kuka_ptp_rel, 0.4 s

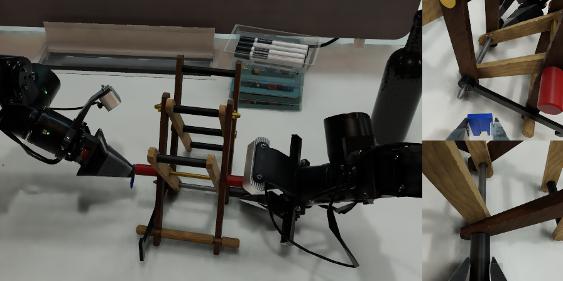R joints 11 131 86 -6 -47 -68, 487 -66 21, 25 81 -54, 94 -7 34, 16. L joints -4 144 122 -66 59 52, 482 123 65, -5 -86 -50, -81 -26 52, 17. Camera -28 -56 625, 72 7 -69, 10 -100 0

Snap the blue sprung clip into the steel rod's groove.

R: GRIP(0.0)
L: PTP_REL {A1 -0.52, A2 5.49, A3 6.34, A4 -0.06, A5 6.81, A6 23.51}
L: GRIP(0.0)
